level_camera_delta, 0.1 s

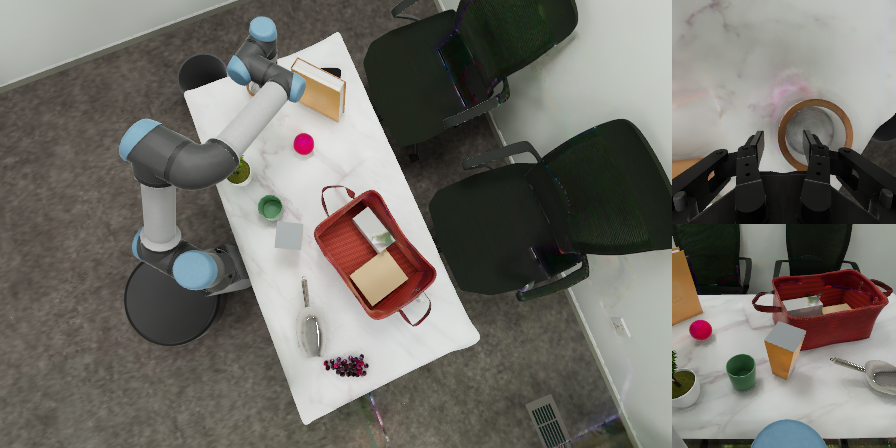R -239 1437 638, -11 98 -17, -84 0 55, 42. Camera 1508, 0 99 11, 100 0 0

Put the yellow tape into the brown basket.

R500528499499500500499
